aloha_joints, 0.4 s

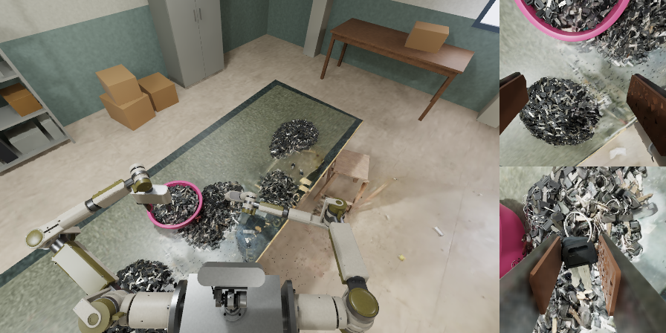R joints -16 87 -75 -126 -57 -100, 610 49 151, 43 35 -83, 6 -93 -36, 29. L joints -23 36 -109 -108 104 -57, 415 374 372, 1 2 -100, -1 -100 -2, 84. Camera -97 -32 1324, 63 -1 -78, 1 -100 2
[-0.408, 0.626, -1.911, -1.891, 1.811, -0.993, 1.00, -0.272, 1.510, -1.305, -2.198, -1.002, -1.745, 0.34]

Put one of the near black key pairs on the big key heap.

[-0.408, 0.626, -1.911, -1.891, 1.811, -0.993, 1.00, -0.420, 1.784, -0.946, -2.428, -0.786, -1.758, 0.14]
